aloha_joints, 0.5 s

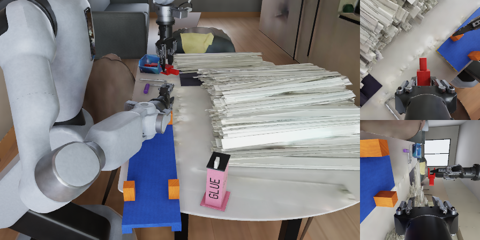R joints -32 42 -42 116 -49 6 1, 352 126 141, 31 94 -10, 2 10 100, 48. L joints 81 72 -22 -122 -112 27 23, 336 293 170, 1 -1 -100, -69 -72 0, 36. Camera 300 -928 604, 7 87 -48, 100 -7 1
[1.417, 1.263, -0.376, -2.130, -1.953, 0.477, 0.409, 0.40, -0.554, 0.734, -0.731, 2.031, -0.859, 0.102, 0.009, 0.53]

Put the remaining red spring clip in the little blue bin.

[1.359, 1.108, 0.017, -2.010, -1.738, 0.353, 0.527, 0.17, -0.319, 0.312, -0.623, 2.266, -0.583, 0.340, -0.461, 0.56]
